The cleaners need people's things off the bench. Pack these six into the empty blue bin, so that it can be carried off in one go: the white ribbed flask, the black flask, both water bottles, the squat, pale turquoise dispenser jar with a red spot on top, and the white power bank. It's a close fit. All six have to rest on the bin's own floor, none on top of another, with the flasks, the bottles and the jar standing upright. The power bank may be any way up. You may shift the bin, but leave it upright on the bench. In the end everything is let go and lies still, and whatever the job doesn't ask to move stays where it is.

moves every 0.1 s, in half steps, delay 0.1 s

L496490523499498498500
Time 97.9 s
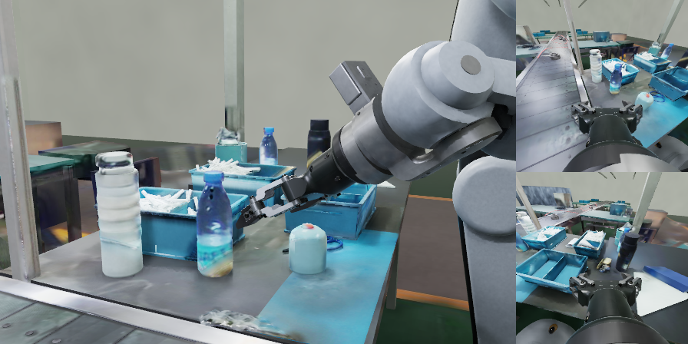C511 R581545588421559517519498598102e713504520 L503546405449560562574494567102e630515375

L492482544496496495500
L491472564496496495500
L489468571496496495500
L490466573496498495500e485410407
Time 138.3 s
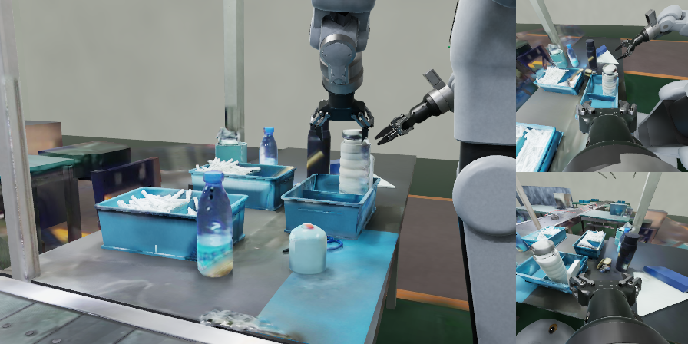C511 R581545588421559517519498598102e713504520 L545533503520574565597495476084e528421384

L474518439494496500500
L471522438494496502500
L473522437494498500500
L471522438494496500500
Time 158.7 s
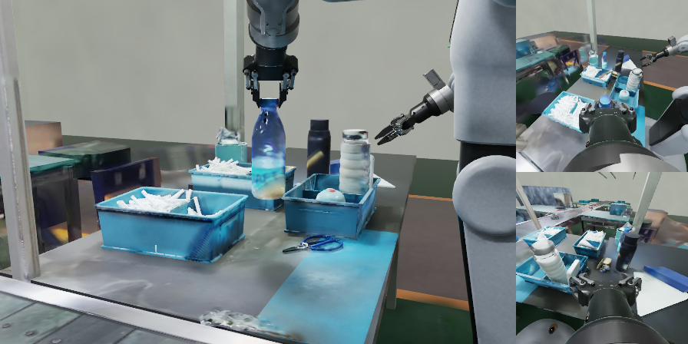C511 R581545588421559517519498598102e713504520 L505510470505567574600495498037e563464347

L503498503
L503498503
L503498503
L503498503
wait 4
L519500514500504500490
L535500529500508500490
L552500540500512500490
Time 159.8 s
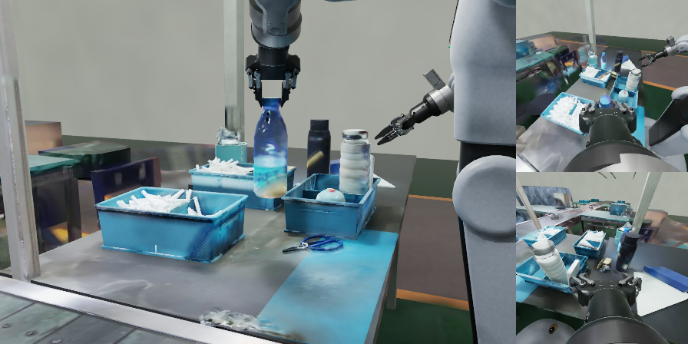C511 R581545588421559517519498598102e713504520 L509510473507566574600495495037e562463348

L556502543500512500490
L558502544500512500490
L558502544500512500490
L558502544500512500490
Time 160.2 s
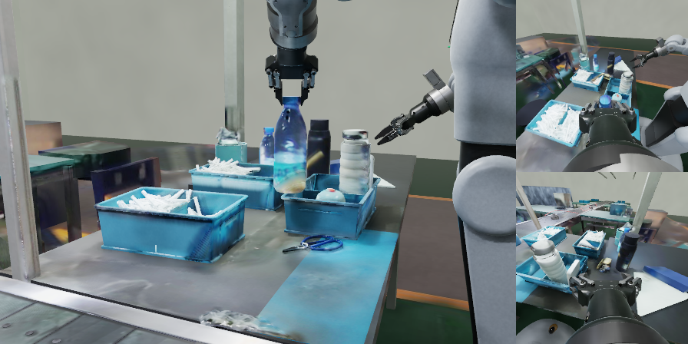C511 R581545588421559517519498598102e713504520 L519510482512566574599496487037e557459349

L558504544499512498490
L558504544499512498490
L556504543498512501490
L557502542498512501490
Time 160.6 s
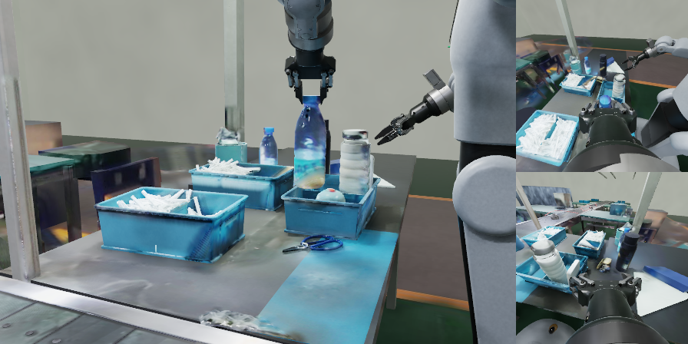C511 R581545588421559517519498598102e713504520 L528510490518566573598495481037e551453353

L557502542500512500490
L557502542500512500490
L556502543500512500490
L555506541500514500490
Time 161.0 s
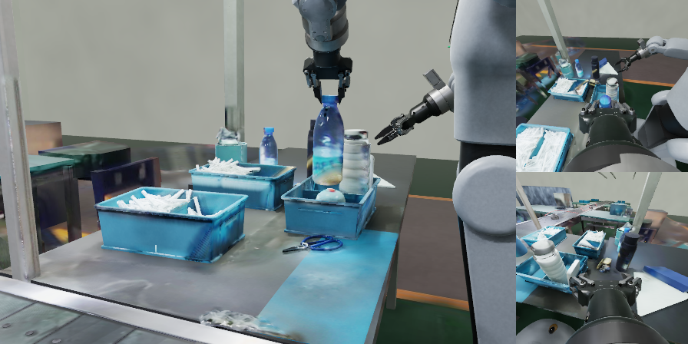C511 R581545588421559517519498598102e713504520 L539510499523566571596495473037e543445359

L552512540500514500490
L534528527500508500490
L519540514
L508544503
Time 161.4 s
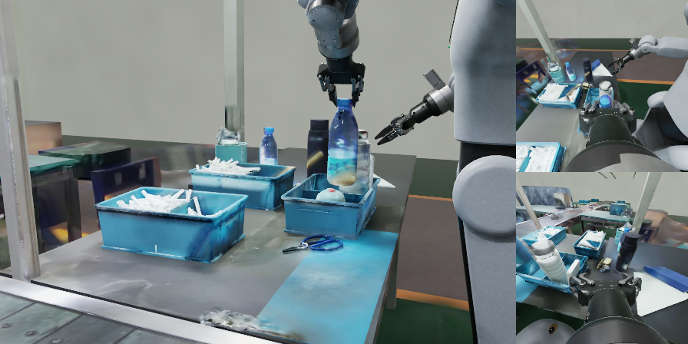C511 R581545588421559517519498598102e713504520 L547514506528566570594496466037e534439367

L504542500
L499536498
L497532497
L496530500
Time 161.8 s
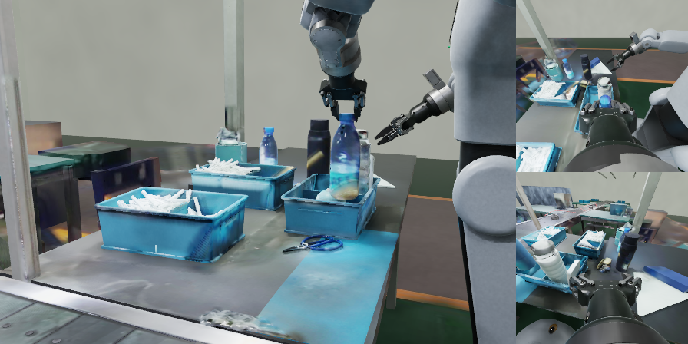C511 R581545588421559517519498598102e713504520 L549521507529566570594496466037e532440369

L497532499
L495538498
L497544497
L497546497
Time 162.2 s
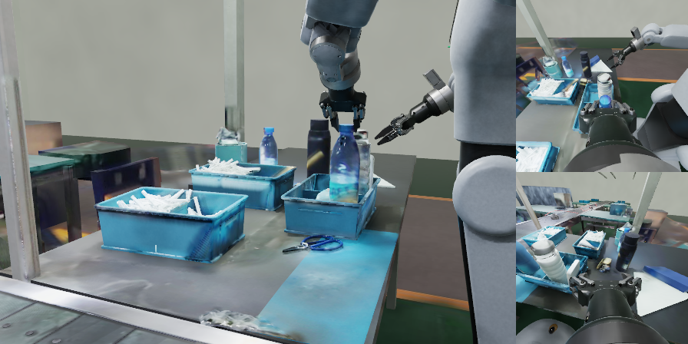C511 R581545588421559517519498598102e713504520 L548529507528566570594496466037e529441372

L497544499
L497538499
L497524497
L497518497
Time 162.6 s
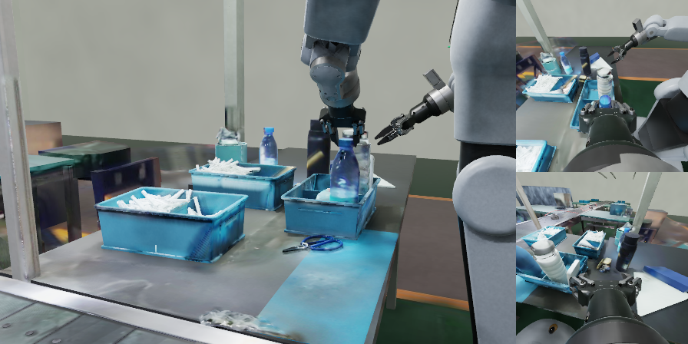C511 R581545588421559517519498598102e713504520 L549535507529566570594495466037e527443374

L496520500
L497522499
L497518497
L497514497
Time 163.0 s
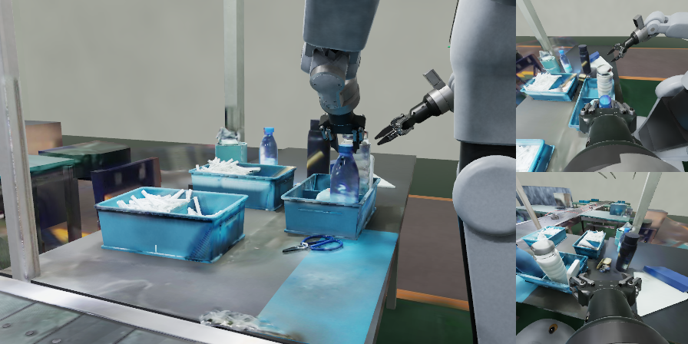C511 R581545588421559517519498598102e713504520 L549538507529566570594495466037e526444376

L497514499
L497514499
L497514499
L496510500
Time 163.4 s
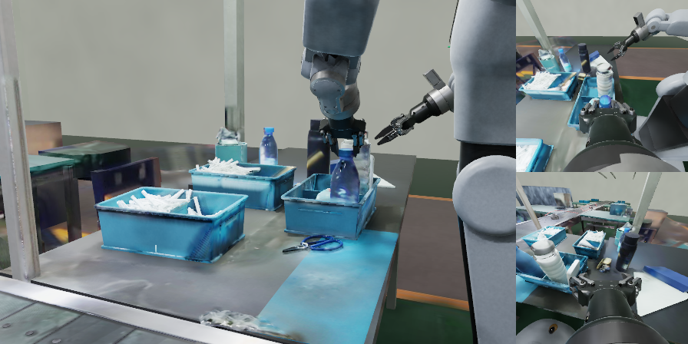C511 R581545588421559517519498598102e713504520 L549541506528566570594495466037e525444376

L497506499
L497504499
L497504499
L497502499
L497502499
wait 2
L497502499498500501527
L497502499498500501527
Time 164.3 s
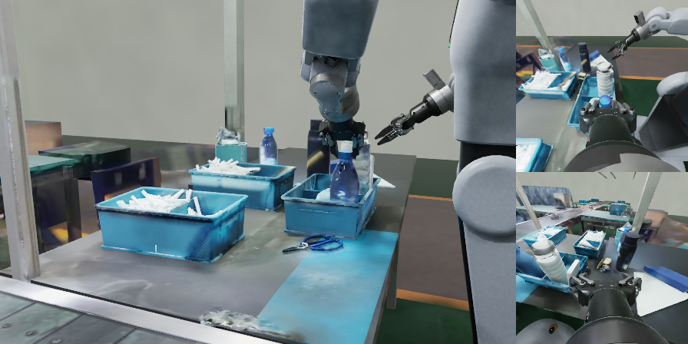C511 R581545588421559517519498598102e713504520 L549541506528566569594495466037e525444377

L497500499500500500524
L499502498500500500509
hold
hold
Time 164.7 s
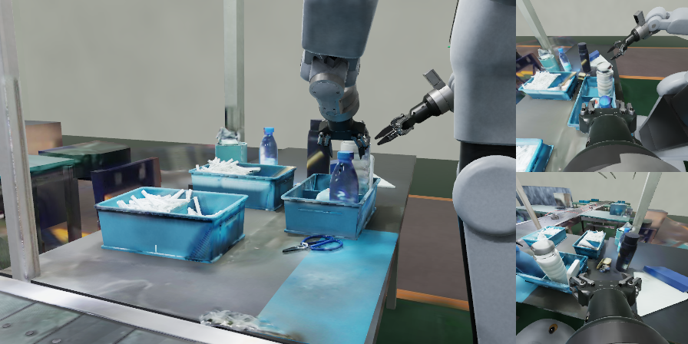C511 R581545588421559517519498598102e713504520 L549541507528566569594496466062e525444376

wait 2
L492484480
L486468460
L483456451
L483454446500498500500
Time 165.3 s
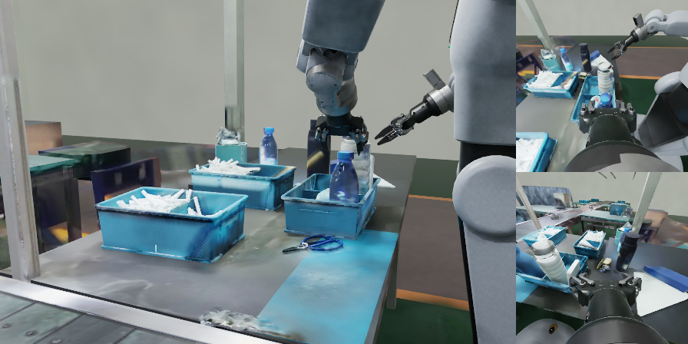C511 R581545588421559517519498598102e713504520 L546537501528566569594495466062e531445369

L478456449500494500512
L478458451502494499512
L478460449502494499518
L476460449500492500512
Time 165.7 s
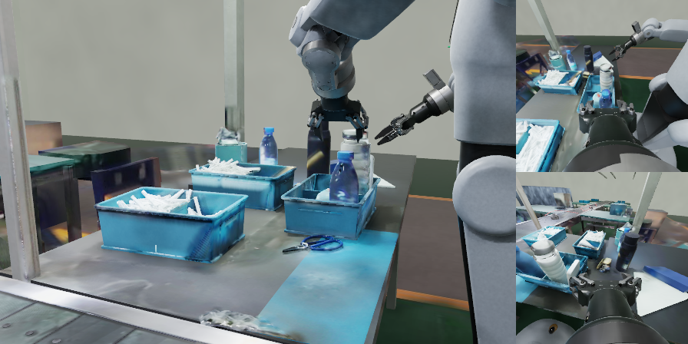C511 R581545588421559517519498598102e713504520 L542529490526567570595495469074e548452355

L475458452500492500517
L473458453503492501512
L473464455503492501515
L472466457501494502510
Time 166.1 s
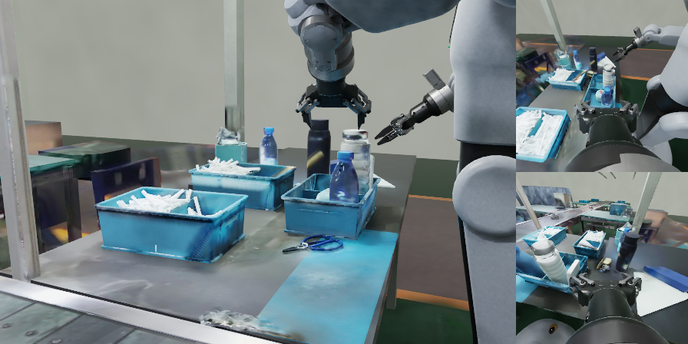C511 R581545588421559517519498598102e713504520 L537522479523566571596495474093e564463347

L482480475501496502506
L491492493
hold
hold
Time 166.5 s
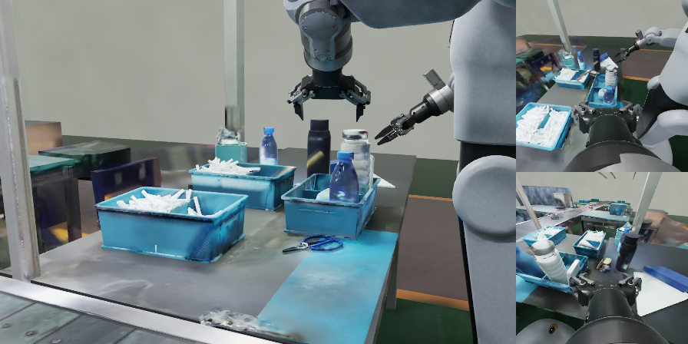C511 R581545588421559517519498598102e712504522 L534519475520566572597496477100e571468345

hold
R490488517499498498500
R479476534499494498500
R470464550502492499500
R469466557501492497500e497492617
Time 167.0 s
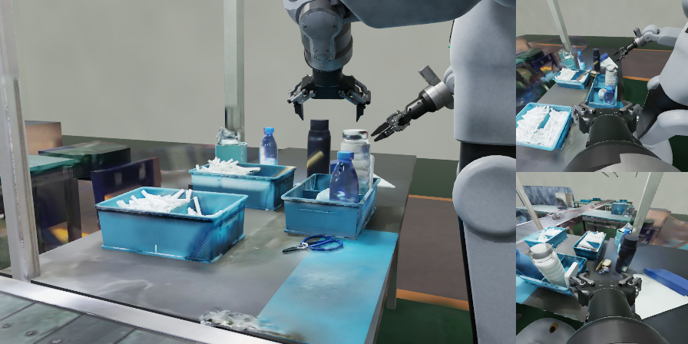C511 R578542592421560514517499599102e711505529 L534519475520566572597496477100e571468345

R467464558501492497500e497476628
R470470559502490495500
R470470559500490496500
R468468560500492496500e483454614
